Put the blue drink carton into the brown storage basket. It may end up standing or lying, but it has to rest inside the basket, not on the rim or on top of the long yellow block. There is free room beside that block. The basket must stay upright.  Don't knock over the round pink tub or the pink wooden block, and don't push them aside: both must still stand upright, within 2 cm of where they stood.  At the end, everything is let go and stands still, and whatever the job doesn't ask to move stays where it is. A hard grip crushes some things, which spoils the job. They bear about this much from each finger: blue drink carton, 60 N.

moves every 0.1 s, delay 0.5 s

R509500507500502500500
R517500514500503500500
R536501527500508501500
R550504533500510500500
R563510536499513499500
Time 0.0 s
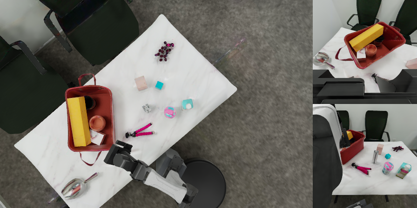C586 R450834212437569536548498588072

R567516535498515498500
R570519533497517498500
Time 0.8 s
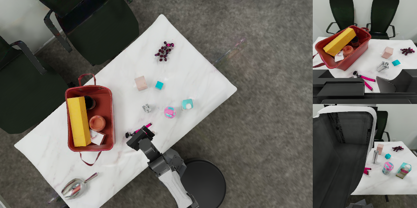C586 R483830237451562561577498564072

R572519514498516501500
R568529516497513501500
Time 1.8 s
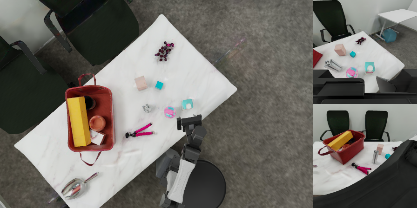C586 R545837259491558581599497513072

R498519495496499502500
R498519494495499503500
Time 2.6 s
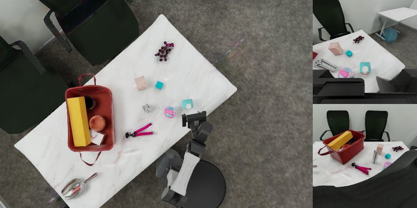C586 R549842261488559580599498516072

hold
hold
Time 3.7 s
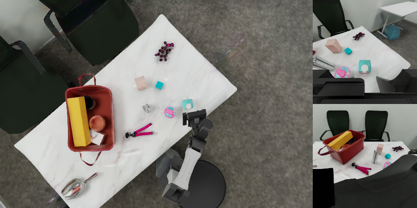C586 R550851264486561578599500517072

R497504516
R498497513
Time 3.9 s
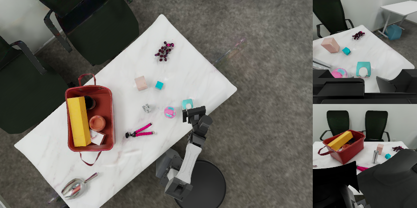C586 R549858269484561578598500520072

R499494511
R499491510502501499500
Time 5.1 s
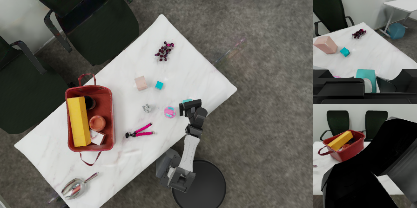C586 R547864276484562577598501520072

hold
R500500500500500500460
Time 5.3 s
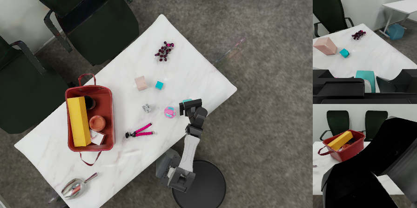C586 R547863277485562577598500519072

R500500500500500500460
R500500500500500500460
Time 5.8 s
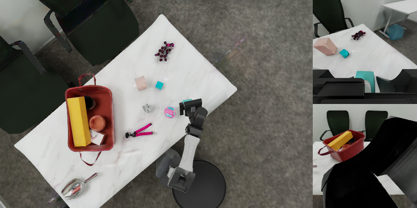C586 R547863277485561577598500519057

R499489500
R499478500
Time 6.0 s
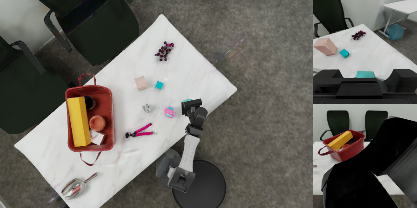C586 R547863277485561577598500519048

R498454501
R498433503503500499490
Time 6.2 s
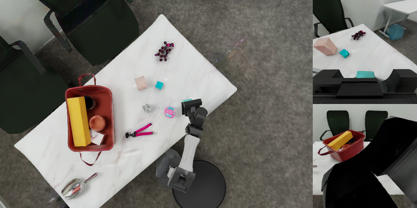C586 R547863277485561577598500519048

R493414504505500498490
R487404503507500497490
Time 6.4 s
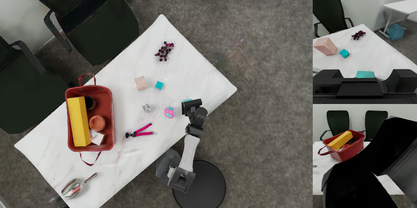C586 R547863277485562577598500519048

R472408500508500498490
R460417497507501498490
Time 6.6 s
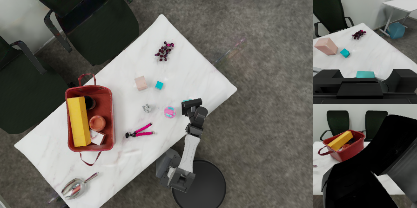C586 R546860276484565574598503519048

R444437492505502499490
R435451490504503500490
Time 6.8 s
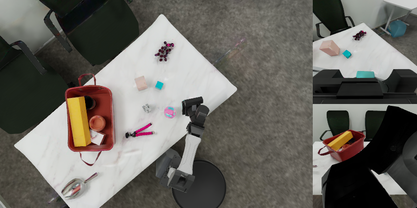C586 R546850276483566573598503519048

R430468487502504501490
R430478487502506501490
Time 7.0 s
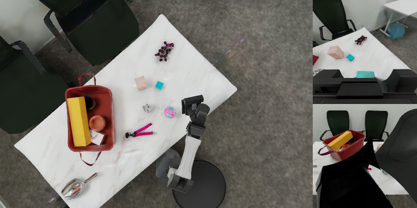C586 R542834278484564575598501520048

R432484487502508500490
R433485487502509500490
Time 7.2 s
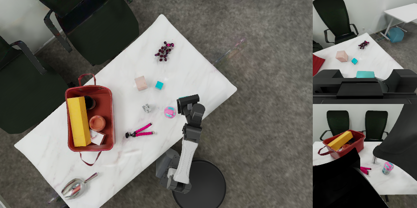C586 R532824278483563576597499523048

R435484490504509501490
R436489494504510501490
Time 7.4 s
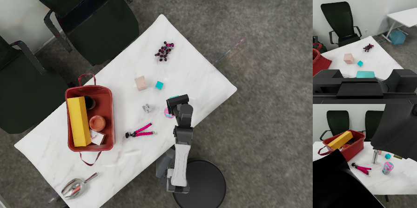C586 R518819277481562576597499526048

R435495496505510502490
R434496496508509502490
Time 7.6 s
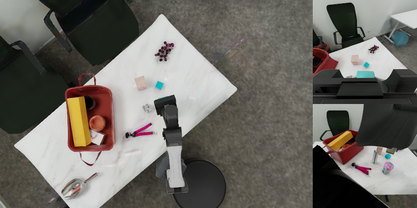C586 R503818275479563575596499527048

R434493497511509503490
R434489497513509503490
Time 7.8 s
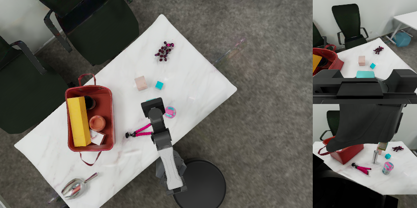C586 R492815273479561576596499528048

R438489498513509503490
R442490499512508503490
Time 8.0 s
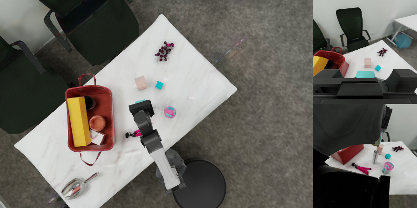C586 R475814272479559578596498527048

R451491500509508502490
R457491501507507501490
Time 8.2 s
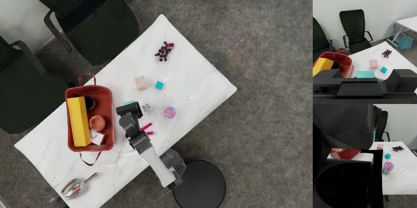C586 R461814270479555581596498527048

R462499502505507501490
R465509502503506500490
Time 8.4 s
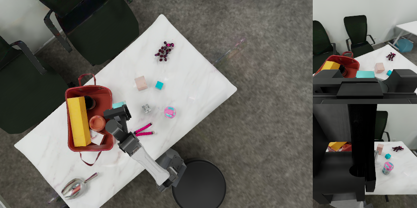C586 R447813269479549585597498526048

R476527504499508499490
R486540507496510498490
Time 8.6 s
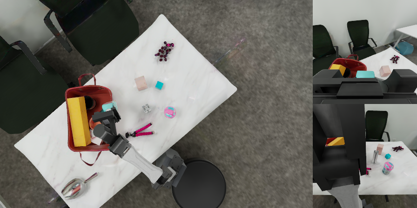C586 R436812269479544587597498524048

R497546509493512498490
R502544509493514500490
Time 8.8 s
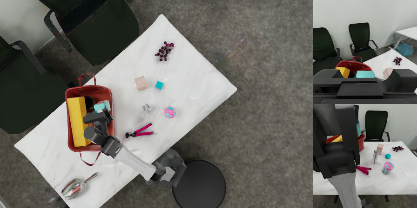C586 R428811269480541589597498523048

R503532508494512502490
R504521507496510503490
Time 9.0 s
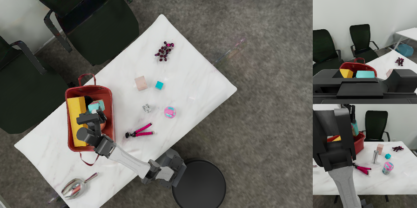C586 R423813269481540590598498521048

R503507505499507503490
R505499505500505502490
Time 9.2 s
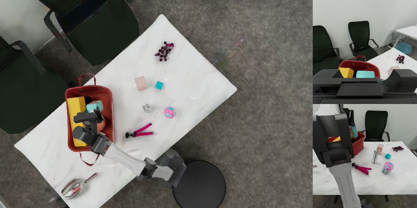C586 R420824270488545588599495516048

R505497504501503501490
R505498504
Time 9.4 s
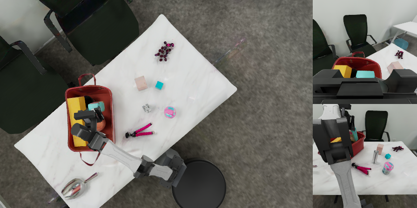C586 R420832270493550586599494511048

R506500504
R506500504
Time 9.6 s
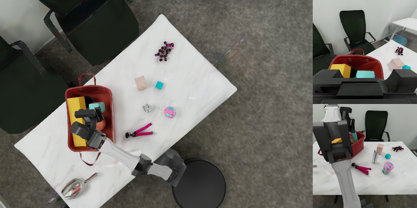C586 R420834271495551586600496508048

R505500503
R505500503
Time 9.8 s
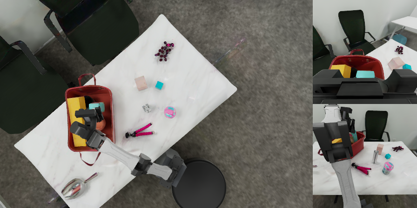C586 R420833271495551586600497507048

R504500503
R504501502
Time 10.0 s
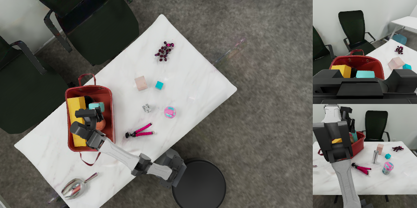C586 R420833271495551586600497507048

R502501501
hold
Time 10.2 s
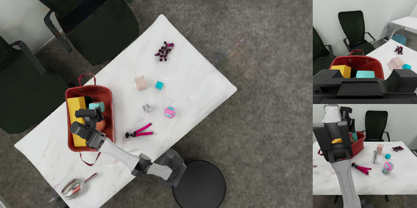C586 R420833271496550586600497507048

hold
hold
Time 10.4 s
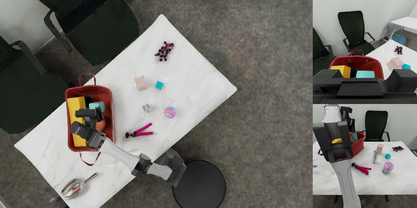C586 R420833271497550586600497506048

hold
hold
